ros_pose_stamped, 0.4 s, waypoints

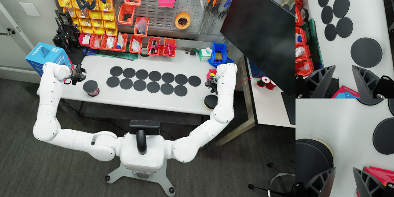R 517 -487 83, 9 2 -100, 98 20 9, 32. L 495 448 222, 50 -17 -85, -80 27 -53, 32. Camera -194 -13 1202, 48 1 -88, 5 -100 2
right_pose: {position: {x: 0.5169, y: -0.4870, z: 0.0833}, orientation: {x: 0.631, y: 0.775, z: 0.036, w: 0.029}}
right_gripper: {position: 0.0317}
left_pose: {position: {x: 0.4954, y: 0.4485, z: 0.2215}, orientation: {x: -0.562, y: 0.780, z: -0.225, w: 0.161}}
left_gripper: {position: 0.0315}

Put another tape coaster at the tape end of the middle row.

right_pose: {position: {x: 0.5172, y: -0.4903, z: 0.0765}, orientation: {x: 0.630, y: 0.775, z: 0.035, w: 0.029}}
right_gripper: {position: 0.0319}
left_pose: {position: {x: 0.4958, y: 0.4486, z: 0.2214}, orientation: {x: -0.562, y: 0.780, z: -0.225, w: 0.161}}
left_gripper: {position: 0.0320}
